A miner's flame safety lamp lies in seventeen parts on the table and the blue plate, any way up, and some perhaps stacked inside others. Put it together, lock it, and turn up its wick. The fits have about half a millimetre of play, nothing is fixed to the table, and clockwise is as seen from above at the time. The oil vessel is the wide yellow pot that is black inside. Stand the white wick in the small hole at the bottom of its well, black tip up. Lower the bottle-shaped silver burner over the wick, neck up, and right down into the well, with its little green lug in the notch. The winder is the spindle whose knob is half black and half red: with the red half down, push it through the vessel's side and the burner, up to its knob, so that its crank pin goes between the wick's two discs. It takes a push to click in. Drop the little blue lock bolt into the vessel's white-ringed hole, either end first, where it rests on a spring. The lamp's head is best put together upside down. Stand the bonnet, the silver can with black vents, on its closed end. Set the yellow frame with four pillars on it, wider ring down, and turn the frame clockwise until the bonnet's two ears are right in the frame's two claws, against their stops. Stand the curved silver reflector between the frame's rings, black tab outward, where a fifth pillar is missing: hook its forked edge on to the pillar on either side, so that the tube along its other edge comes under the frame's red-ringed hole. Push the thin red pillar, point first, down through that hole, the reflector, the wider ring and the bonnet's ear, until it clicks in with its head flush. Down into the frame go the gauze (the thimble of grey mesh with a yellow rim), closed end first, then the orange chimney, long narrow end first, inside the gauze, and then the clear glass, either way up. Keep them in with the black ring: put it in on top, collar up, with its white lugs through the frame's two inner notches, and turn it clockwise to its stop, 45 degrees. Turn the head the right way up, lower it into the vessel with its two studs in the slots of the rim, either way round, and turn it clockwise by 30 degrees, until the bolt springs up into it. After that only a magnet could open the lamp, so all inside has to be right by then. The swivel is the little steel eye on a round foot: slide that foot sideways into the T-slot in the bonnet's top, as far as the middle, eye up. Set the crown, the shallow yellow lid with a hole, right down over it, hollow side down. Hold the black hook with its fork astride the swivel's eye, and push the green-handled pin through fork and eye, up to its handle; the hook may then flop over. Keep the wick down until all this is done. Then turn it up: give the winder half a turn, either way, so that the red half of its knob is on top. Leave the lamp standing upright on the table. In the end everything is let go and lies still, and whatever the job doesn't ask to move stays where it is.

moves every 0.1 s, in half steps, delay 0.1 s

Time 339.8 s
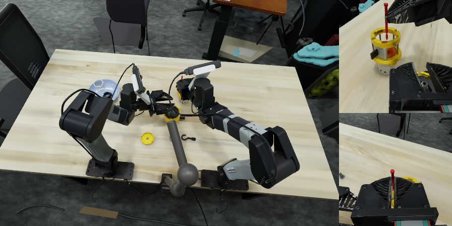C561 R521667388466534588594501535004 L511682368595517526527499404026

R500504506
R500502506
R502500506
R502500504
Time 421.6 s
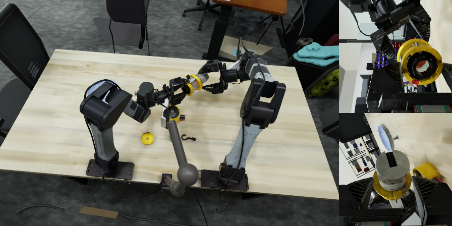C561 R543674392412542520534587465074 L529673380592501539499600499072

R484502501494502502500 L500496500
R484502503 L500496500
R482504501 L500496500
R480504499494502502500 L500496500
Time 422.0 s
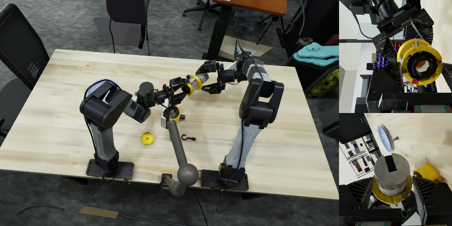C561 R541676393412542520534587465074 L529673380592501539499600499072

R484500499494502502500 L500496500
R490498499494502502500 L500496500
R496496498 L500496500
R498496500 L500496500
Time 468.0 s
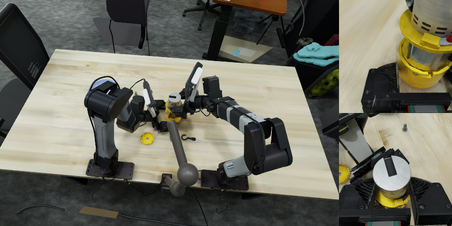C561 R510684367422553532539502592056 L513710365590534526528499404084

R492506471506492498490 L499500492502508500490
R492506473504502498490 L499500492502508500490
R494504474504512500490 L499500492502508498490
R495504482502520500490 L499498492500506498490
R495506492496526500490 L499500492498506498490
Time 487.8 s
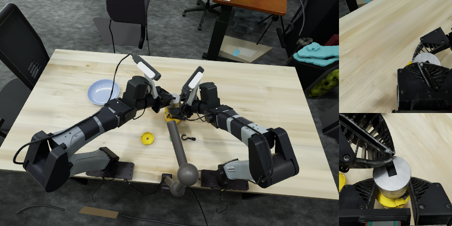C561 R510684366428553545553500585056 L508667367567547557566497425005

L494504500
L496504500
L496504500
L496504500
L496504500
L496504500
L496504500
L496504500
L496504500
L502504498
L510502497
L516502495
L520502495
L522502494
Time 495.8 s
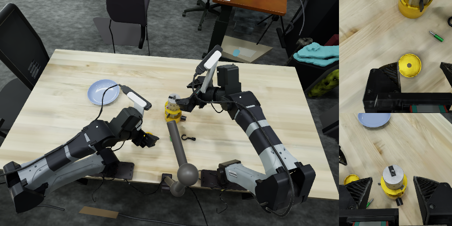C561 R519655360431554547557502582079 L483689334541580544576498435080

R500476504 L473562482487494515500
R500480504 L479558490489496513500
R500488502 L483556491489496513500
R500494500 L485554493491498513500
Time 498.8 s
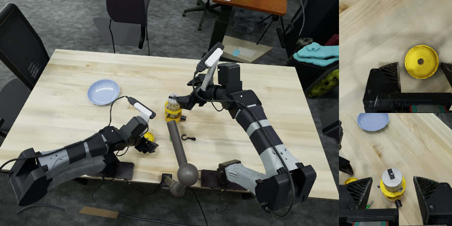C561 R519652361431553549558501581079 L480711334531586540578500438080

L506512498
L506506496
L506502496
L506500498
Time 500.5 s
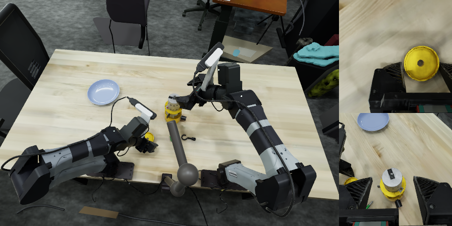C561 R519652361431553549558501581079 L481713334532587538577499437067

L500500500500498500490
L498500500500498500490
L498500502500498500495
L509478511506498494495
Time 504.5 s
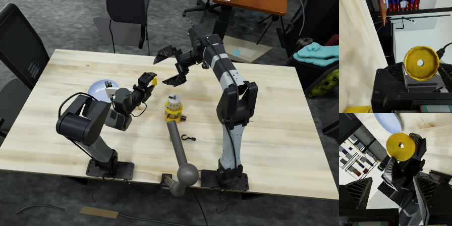C561 R495658388417556502543565437079 L488672393554502584508400498063

R507558518476512504500 L502496502
R507558518476510504500
R509558515476510502500
R509554517476510502500
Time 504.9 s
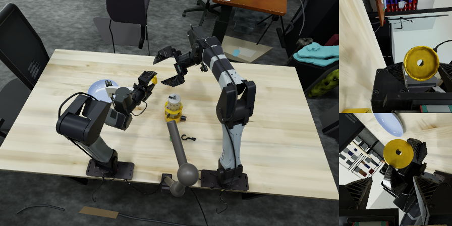C561 R494660390416555502539563433079 L488671394554501584508400497063

R509554515478510502500
R511550511480508501500
R513546507482506501500
R513544507484504501500
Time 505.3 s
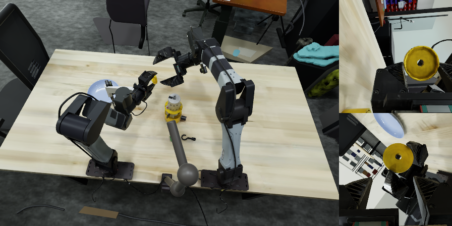C561 R494662391416554503537561430079 L488671394554501584508400497063

R513542507486504501500
R513542509486504501500
R513542509486504499500
R510538505488504499500
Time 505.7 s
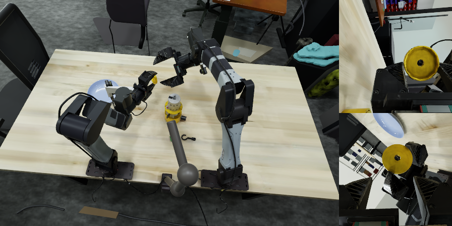C561 R494663391416554502536560428079 L488671394554501584508400497063

R506524502492502499500
R502506500
hold
hold
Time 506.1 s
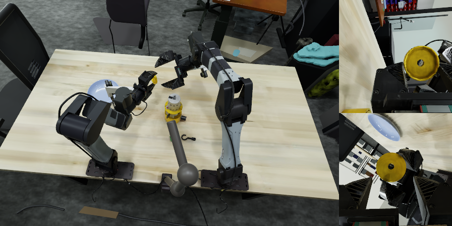C561 R495667392416554501536556425079 L488671394554501584508400497063

hold
hold
hold
R500496502
R500496502
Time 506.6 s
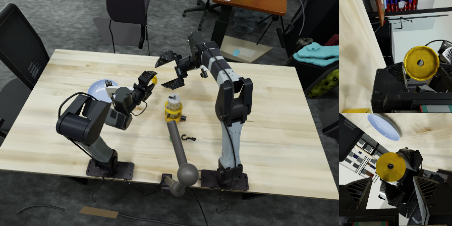C561 R495668391416554500535555425079 L488671394554501584508400497063

R500494502
R500494502
R498496502
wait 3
R482510497502498500500
R468516496
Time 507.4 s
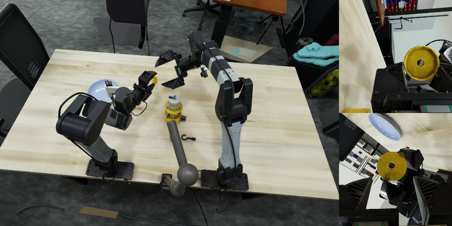C561 R495667392416554501535556425079 L488671394554501584508400497063

R461522493500496498500
R458534481494494494500
R460538481494494494500
R467532488496496496500
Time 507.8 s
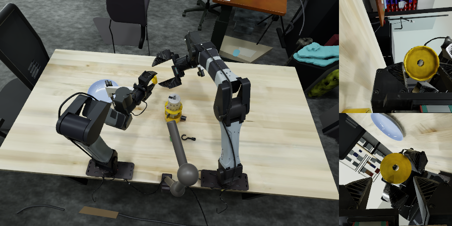C561 R491668392415553501536558427079 L488671394554501584508400497063

R473522490
R475522490
R477526492
R482532495496502496500
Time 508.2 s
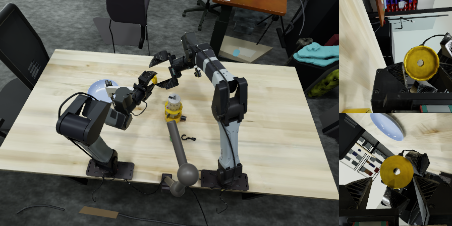C561 R488669393415553500536558427079 L488671394554501584508400497063

R484532499
R487528493
R489526491
R489524489
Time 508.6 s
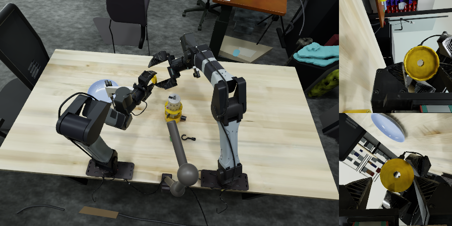C561 R487670394415552501535558426079 L488671394553501585508400497063

R489524489
R489524489
R489524489
R493520488
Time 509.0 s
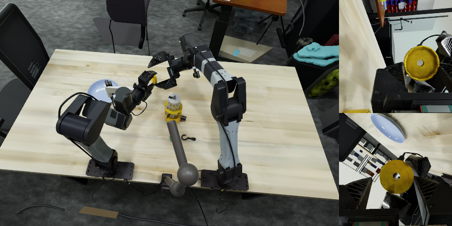C561 R487671393415553501535558426079 L488671394553501585508400497063

R498512494
R500506498
hold
hold
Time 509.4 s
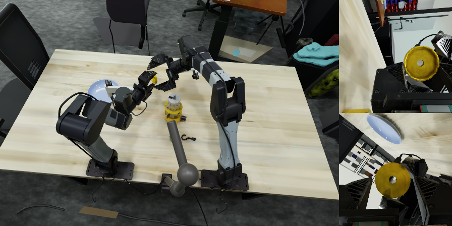C561 R486673392416554500536556426079 L488671394553501585508400497063

R500498500500500502495
R500498500500500502495
R500498498500500502490
R500496498500500502490
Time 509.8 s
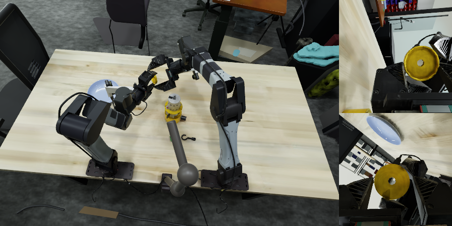C561 R486674392416554500536556426073 L488671394553501585508400497063

R500494500500500502490
R500492498500500502490
R500494498500498500490
R500494496500498500495
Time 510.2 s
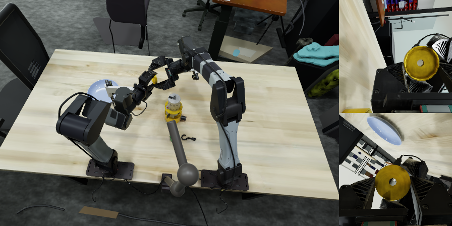C561 R486674393416554501536556425063 L488671394554502584508400497063

R500494498500498502495
R500492500502498502495
R500492500500498502505
R500492500
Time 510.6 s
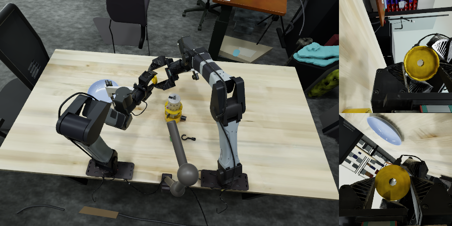C561 R486674393416554501536556425063 L488671394554502584508400497063

R498492500
R498492500 L496500502
R498492500 L496500500
R498494500
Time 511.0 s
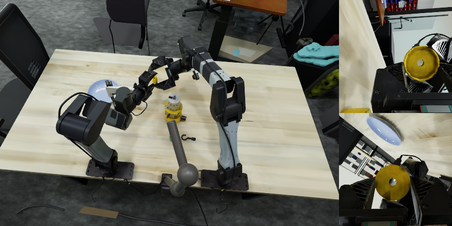C561 R486674393416555501536556425063 L488671394554501584507400497063

R498494500
R498496498
R498496498
R498496498
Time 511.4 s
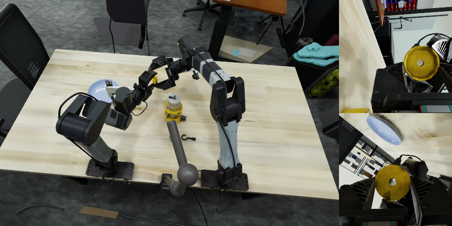C561 R486674393416555500536556426063 L488671394554501584507400497063

R498496498
hold
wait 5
L500504500500500500518
L500504500500500500518
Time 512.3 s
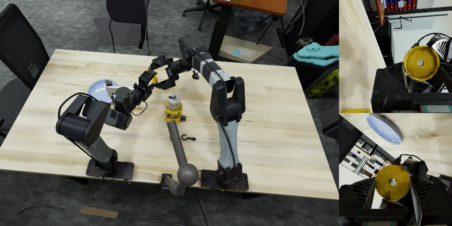C561 R486673392416554500536557426063 L488670394554501584508400496066

R500504502 L500506500498500500511
R507510510503506492500 L500508500
R507514510503506492500 L500508500
R507514510503506492500 L500508500
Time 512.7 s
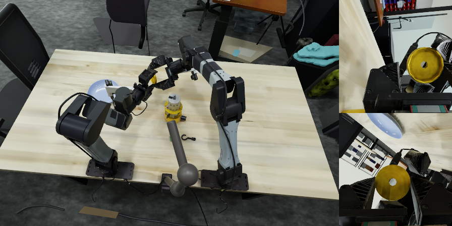C561 R485672391414551497535556425063 L488670394554500584508400495080

R507512508503504492500 L500506500
R504510504502504494500 L500506500
R502506502 L500506500
L500506500
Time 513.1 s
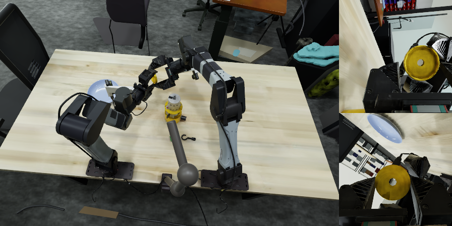C561 R486673393415553500536556425063 L488670394554500584508400495080

R500500496 L500506500
R500498494 L500506500
R498496496 L500504500
R498494496
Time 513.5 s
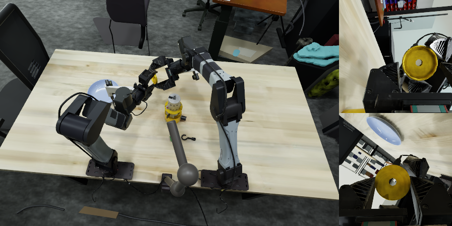C561 R486674393416554500536555425063 L488670394554501584508400496080

R498492498
R500492498
R500492498
R500492498
R500492498
R500492498
R500492500
R500492500
R500492500
R500494500
R500494500
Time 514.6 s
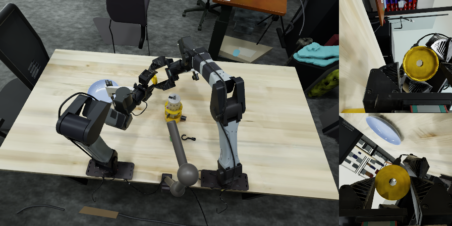C561 R486674392416554500536556425063 L488671394554501584508400496080

hold
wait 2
R498486504504498502500 L493500492
R497474510508500503500 L487500483502500502500
R497476510508500503500 L473498460502500504500
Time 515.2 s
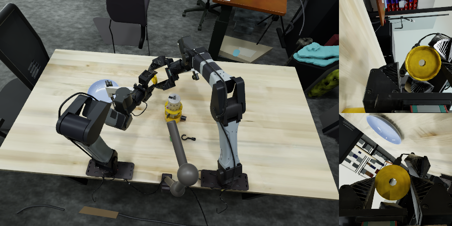C561 R486673392416554500536556425063 L488672393554502584508400497080

R497478510506500502500 L461490441504502506500
R501478512506500502500 L472476452509506519500
R501480512506500502500 L492454473516510531500
R503490508 L507446483523516542500
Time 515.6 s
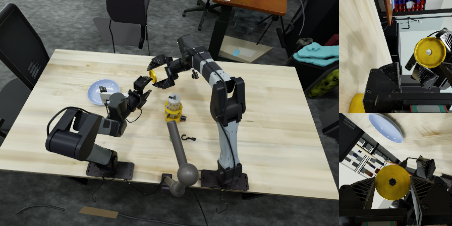C561 R485671393415553501536557426063 L482675385553510584514401503080

R503492508 L511442489528518548500
R508466499514496497500 L514438495529520542500
R511440491524492494500 L512438497529518538500
R515422487534490493500 L510444499526518532500
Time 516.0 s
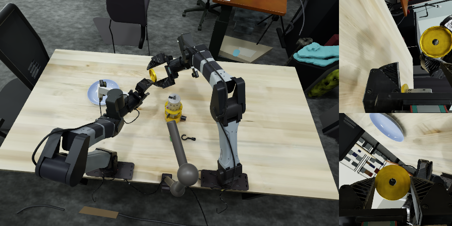C561 R486669392416554500537558427063 L483674382557521579535406500080

R521408486545486489500 L510446497527520536500
R523408482549484484500 L510446495527524540500
R518438493541486485500 L510442497526520532500
R518462493543484483500 L510438497528524532500
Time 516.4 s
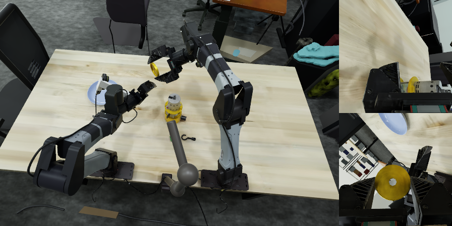C561 R489654388418557504543568440063 L484675379559531574551414495080

R517480489543482479500 L510444495527528536500
R521504482542480473500 L512458495523534540500
R523514480544480473500 L514464497523538542500
R524518478546478471500 L514464497525542542500
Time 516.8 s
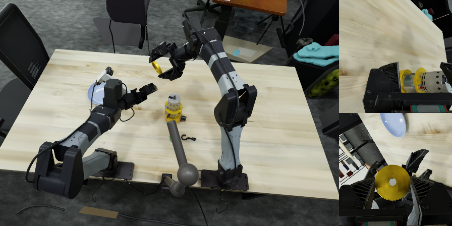C561 R491649386422562508554573458063 L484675377562543566565425487080

R526528478546478471500 L514462495527544540500
R525532482546478471500 L514456495531548536500
R527534484544478469500 L514452495533550534500
R527530484544480469500 L516454495530552530500
